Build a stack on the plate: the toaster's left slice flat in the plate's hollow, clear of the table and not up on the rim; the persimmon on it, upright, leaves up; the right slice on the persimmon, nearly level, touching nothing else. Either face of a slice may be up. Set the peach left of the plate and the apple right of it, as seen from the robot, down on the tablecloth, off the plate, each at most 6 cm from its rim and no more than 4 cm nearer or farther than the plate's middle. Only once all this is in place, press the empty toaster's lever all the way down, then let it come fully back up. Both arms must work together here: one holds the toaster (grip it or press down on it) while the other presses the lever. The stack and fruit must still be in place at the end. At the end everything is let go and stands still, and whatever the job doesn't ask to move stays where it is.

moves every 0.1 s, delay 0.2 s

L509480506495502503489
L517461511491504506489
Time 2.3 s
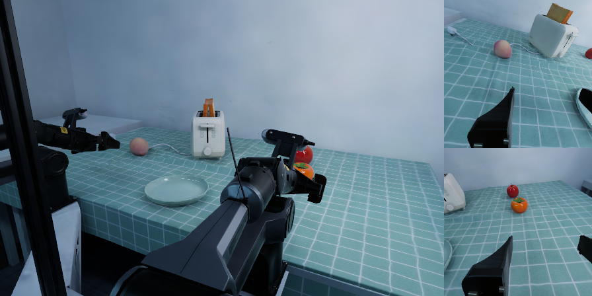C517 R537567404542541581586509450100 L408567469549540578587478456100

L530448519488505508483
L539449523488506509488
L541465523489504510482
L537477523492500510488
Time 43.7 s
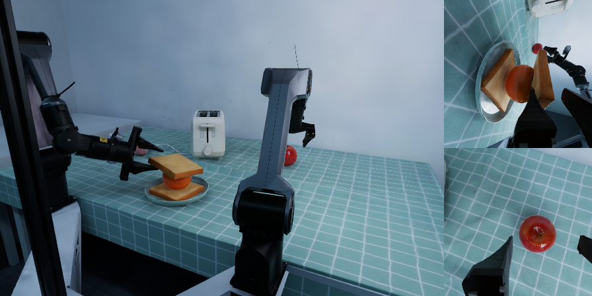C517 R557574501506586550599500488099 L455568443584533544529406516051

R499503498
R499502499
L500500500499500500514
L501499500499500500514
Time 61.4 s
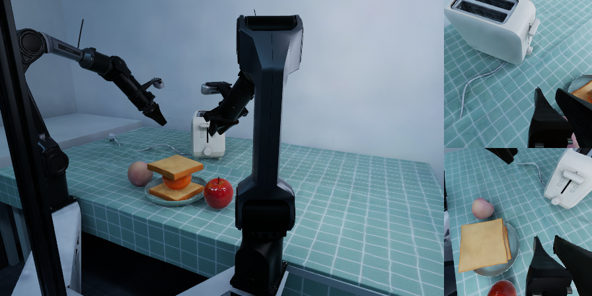C517 R492554466457576549577501564020 L449553496559577525540499408021

R493489529505498503491 L518485530503494497491
R493489530505498503494 L518486530503494497493
R492489534505498503495 L521486533503494497495
R491488540506498504500 L524484539504493496500
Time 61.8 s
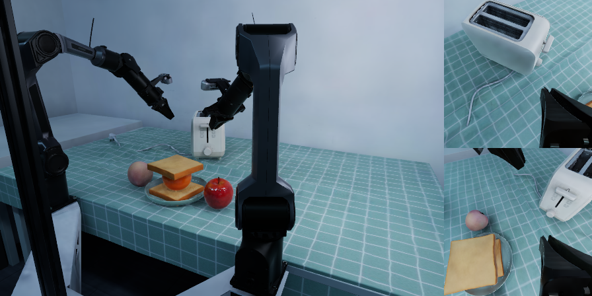C517 R490552477454572552576501565001 L454551506558576529546499411002

R493490529504498503500 L518486530503494497500
R493491529504498503500 L519487530503494497500
R492491533505498504504 L521487533503494496500
R491491539506498504500 L524487538503493496500
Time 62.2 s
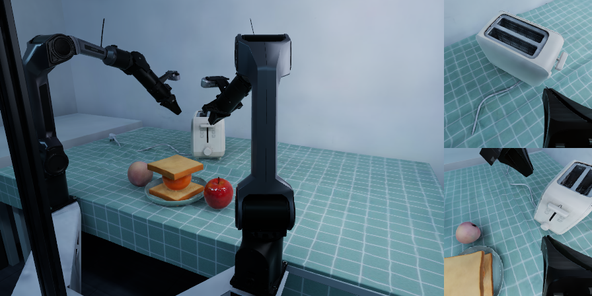C517 R488550489452569555575500566000 L460548516557575534553499415000

R492492529505498503500 L518489528503494496500
R493494525504498503500 L517490526503494497500
R493495523504498503500 L517491525504495497500
R493495524504498503500 L517491525504495497500
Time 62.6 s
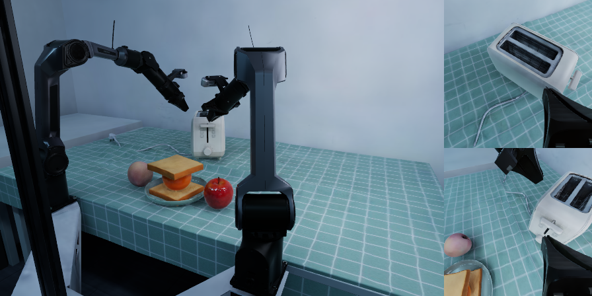C517 R486550500449565557575501566000 L465547526556574539558498419000

R494495521504498503500 L515492522503496497500
R494494517504498502500 L513492519503496497500
R495494512504499502500 L511491515503497497500
R495494510503499502500 L510492512503498497500
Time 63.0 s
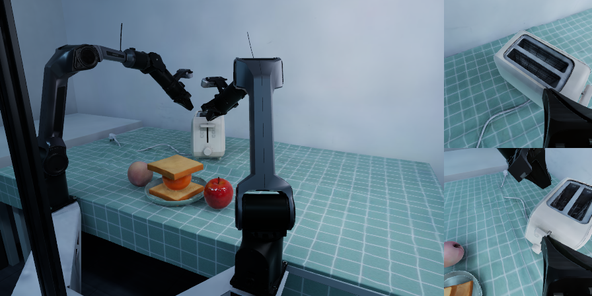C517 R485551506447562558574501567000 L468548532554573542562499422000

R496494509503499502500 L509492511503498497500
R496494509503499501500 L509492510503498497500
R496494508503499501500 L509492511504498497500
R496494508503499501500 L509491511504498497500
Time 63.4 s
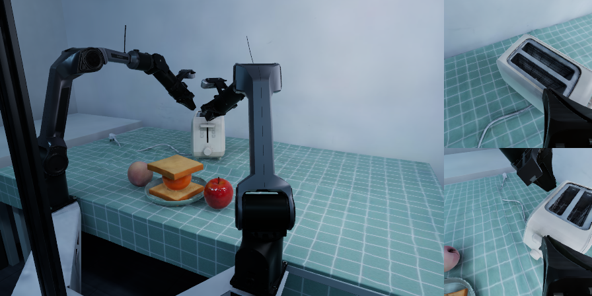C517 R484552510446560559574501567000 L470549536554572543564498424000

R497494506503499501500 L508491509504499497500
R497493504503499501500 L506491506503499498500
R498492502 L505490504503500498500
R498491501 L505490503503500498500
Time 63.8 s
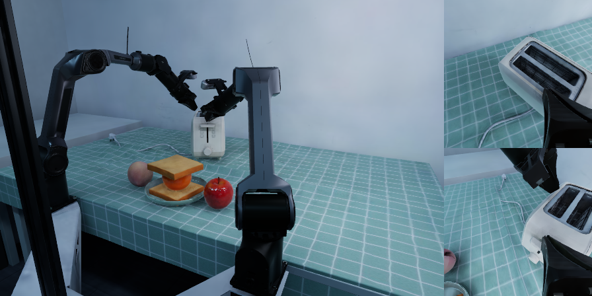C517 R484553512445560559574501568000 L471549538553572545566498425000

R498491501 L504490502503500498500
R499492501 L504491502503500498500
R499493501 L504492502502500498500
R499494500 L503493502
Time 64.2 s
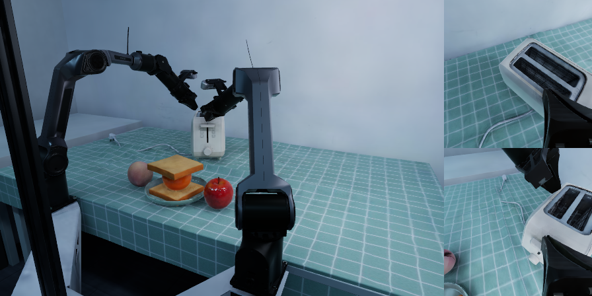C517 R483552512445559559573501568000 L472548538554571546566499425000

R499496500 L501495501
R500497500
R500497500
R500497500
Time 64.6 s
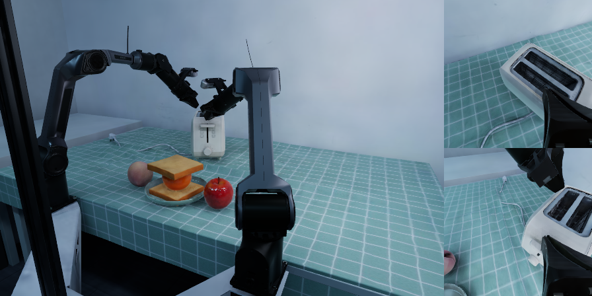C517 R483552513445558559573500568000 L473547539554570547566499425000

R500498499
R500498499
hold
hold
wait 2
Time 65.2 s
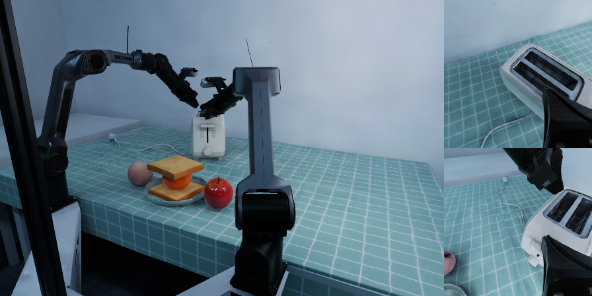C517 R483551513445558560573500568000 L473547539554570547566499425000

hold
L501507499
L501514499
L501519499
L501521499
L501520499
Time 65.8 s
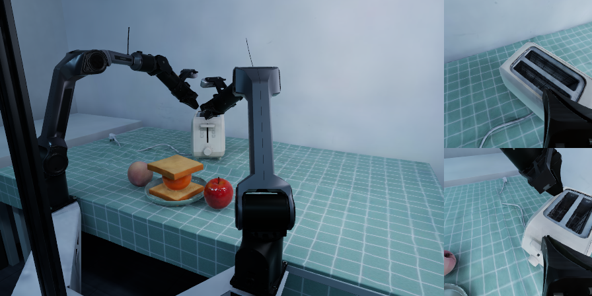C517 R483551512445558560573500568000 L473549539555569547567498425000

L501519499
R500507501 L501519499
R500513501 L501519499
R500520500 L501516499
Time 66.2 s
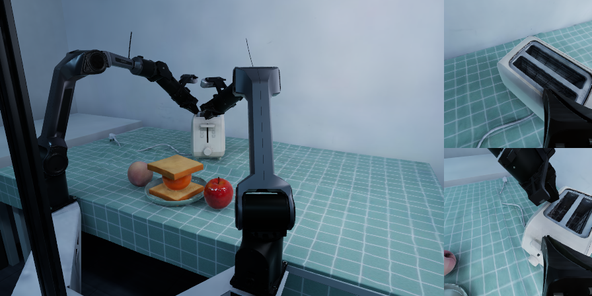C517 R483551512444558560573500568000 L473554539555569547567498426000

R500523500 L500516499
R500528500 L499516497499501503500
R501532500 L499516497498501503500
R501535499 L499516496498501503500
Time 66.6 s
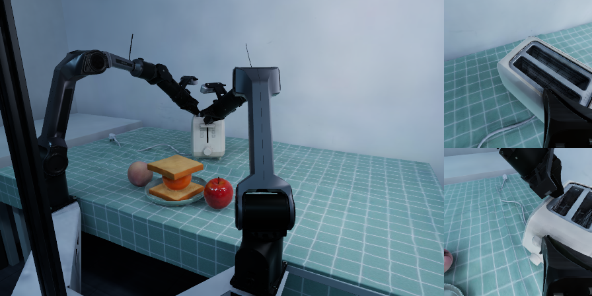C517 R483557512444558560573500568000 L473554540556567549567499426000

R501538499 L498516496497502504500
R501539497497500499500 L498516496497502504500
R501539497496499499500 L498516496497502504500
R501540497495499499500 L498515496497502503500
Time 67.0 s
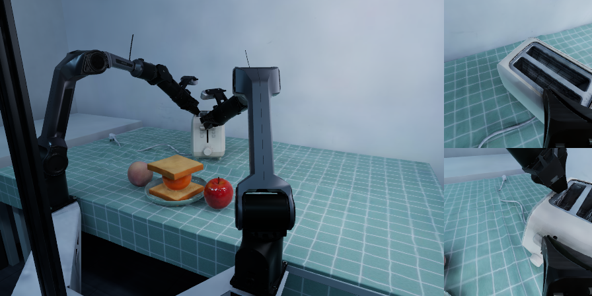C517 R483561512444554563574498568000 L474554540556566550567499426000

R501541496494499498500 L498514496497501503500
R501541496494500498500 L498514496497501503500
R502540496494500498500 L498513496497500502500
R502537496494500499500 L498512497497500502500
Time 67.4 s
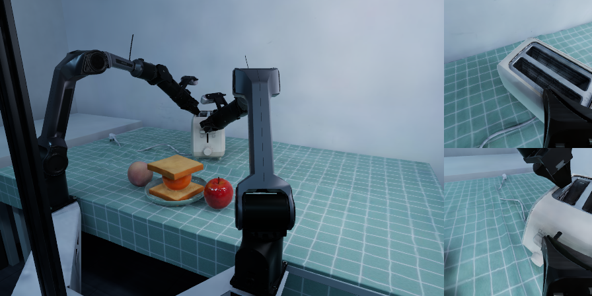C517 R482564512444553563573497568000 L474554540556566550566500425000

R502536496494500499500 L498511497497500502500
R502536496494500499500 L498511497497500502500
R502536496494499498500 L498511498497500502500
R501534496494499498500 L498511497497500502500
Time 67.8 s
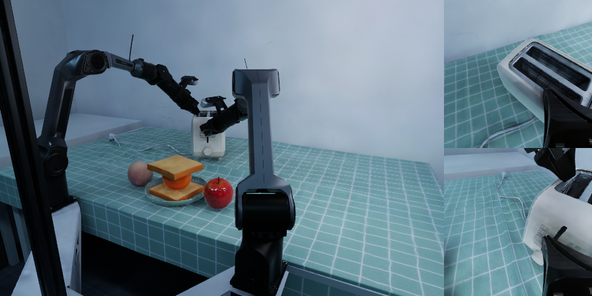C517 R482567512444553563574498568000 L474554540556566550566500425000

R501532496494499498500 L498511497497500502500
R502530496495500499500 L498511498497500502500
R502529496495500499500 L498511498497500502500
R502528496495500499500 L498511497498500502500
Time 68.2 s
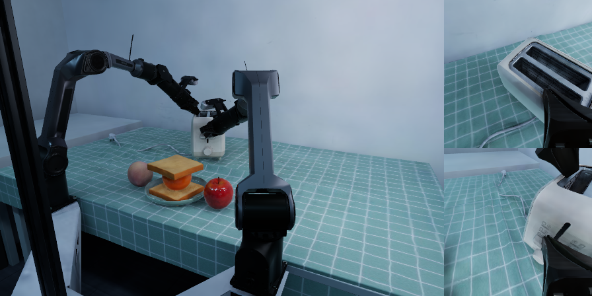C517 R482568512444554563573498568000 L474554540556566550566500425000

R501528496494500498500 L498511497497500502500
R501524496495500499500 L498511498497500502500
R502517497496500499500 L498511497497500502500
R501510497 L498511498497500502500
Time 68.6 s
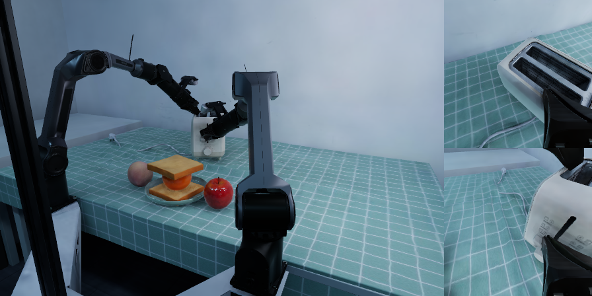C517 R482572511444555562573499568000 L474554540556566550566500425000

R500506498 L498511498497500502500
R501506498 L498511497497500502500
R500505498 L498511497497500502500
R500505498 L498511498497500502500
R500505498 L498511497497500502500
R500505498 L498511497497500502500
R500505498 L498511498497500502500
R501505498 L498511498497500502500
R500505498 L498511497497500502500
R500505498 L498511497498500502500
R501505498 L498511498497500502500
R500491499 L498511498497500502500
R500477501 L498511497497500502500
R501464502 L498511497497500502500
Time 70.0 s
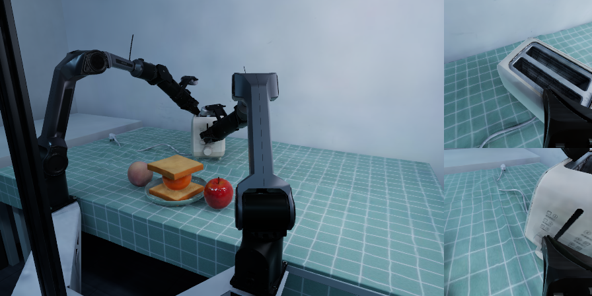C517 R482573511444556561574499568000 L474554540556566550566500425000

R500452503 L498511497497500502500
R500442503502499501514 L498511497497500502500
R500435503504500502506 L498511498497500502500
R506434497505500502520 L498511497497500502500
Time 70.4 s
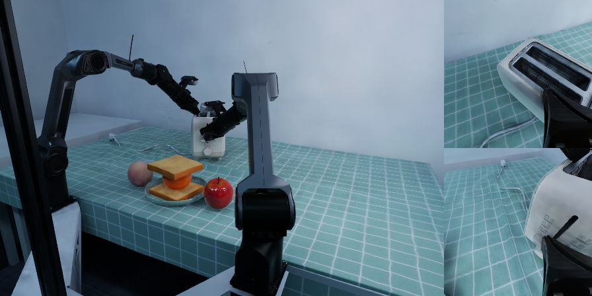C517 R483570511445561558573501568002 L474554540556566550566500425000

R511435491505500502517 L498511497497500502500
R517440482505499502540 L498499497497500502506
R522444478505500502534 L497487496497500502506
R519453480505500502533 L495475494497500502525
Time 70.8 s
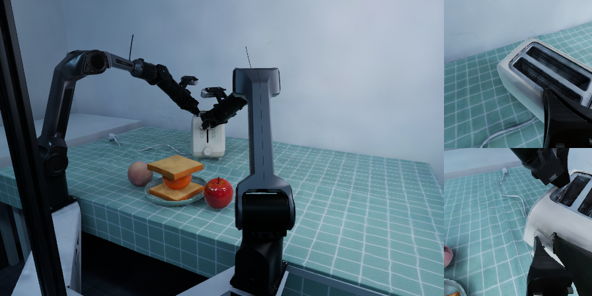C517 R485557510445561557573501568037 L474554540556566550566500425000

R512456485505500502516 L493466494499500501523
R505459490506499502507 L494464497502500499512
R501463494506499501500 L494458500504499497534
R500465497507499501500 L494453501506498495533
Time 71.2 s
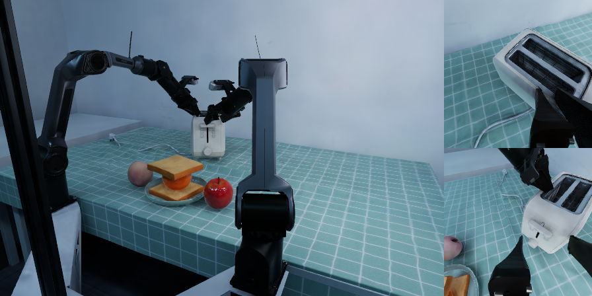C517 R491553505446562557574503568069 L472554536553573543565498424024

R499466498507500502500 L495449502507498494520
R499466498507500502500 L495449504508498494500
R499465499507500502500 L496452505508498494500
R498465499507499502500 L496455505508497494500
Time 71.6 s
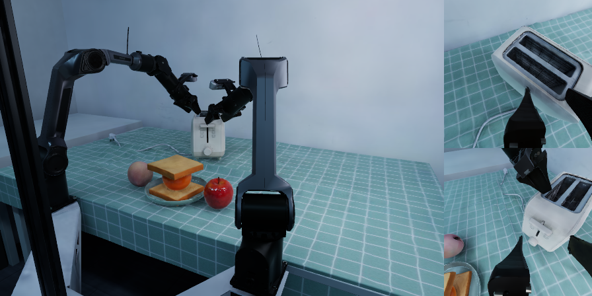C517 R491553504446562556573503568070 L471551534552575540564497423057

R498469500506499502500 L496456506508497494513
R498479500504500502500 L496457506508497494513
R499489501 L496456505508498494507
R500497501 L496457505508498494500
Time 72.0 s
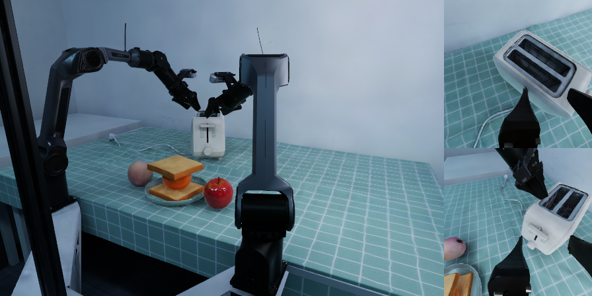C517 R491546504445559559573500568070 L470548533552576540564497423066

L497459506508498494500
L497462508508497493500
L498464508508497493500
L498464508508497494500
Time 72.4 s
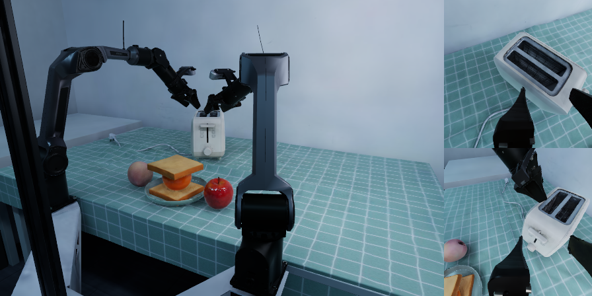C517 R491544504444558559573500568070 L470545532552576540564497423070

L498465508508497494500
L499469507507498494500
L499480506505498496500
L500491504502499498500
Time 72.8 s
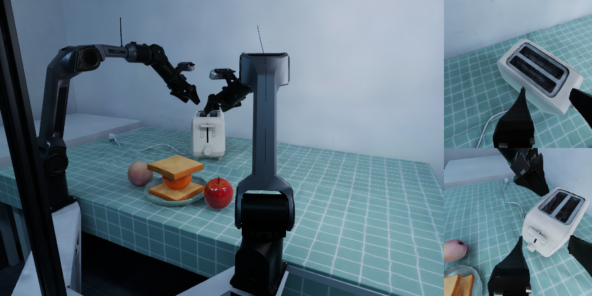C517 R491544504444558560573500568070 L469539533554572544565499424070

L501498501
hold
L500502500
hold
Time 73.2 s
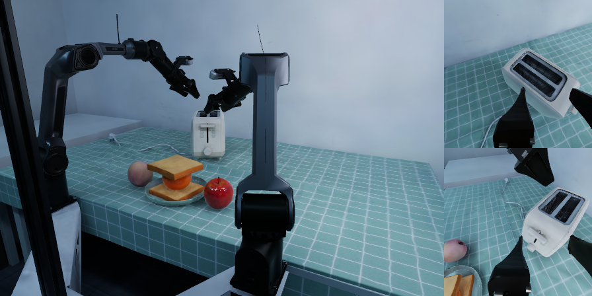C517 R491544504444558560573500568070 L469536534555569547566499424070

hold
hold
L501502499
L501502499
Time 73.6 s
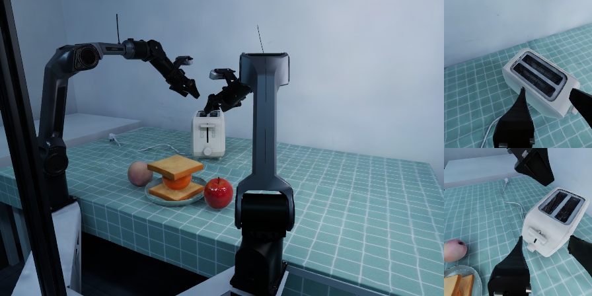C517 R491544504444558560573500568070 L469536534555569547566499425070

L501502499
L501502499
hold
hold
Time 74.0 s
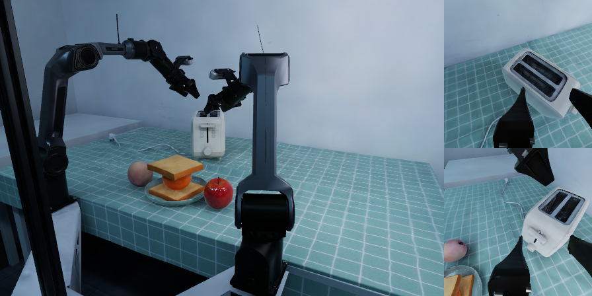C517 R491544504444558560573500568070 L469536534555569547566499425070

hold
hold
hold
hold
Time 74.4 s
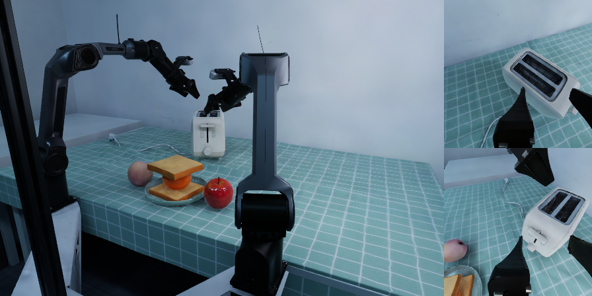C517 R491544504444558559573500568070 L469536534555570547566499425070

done
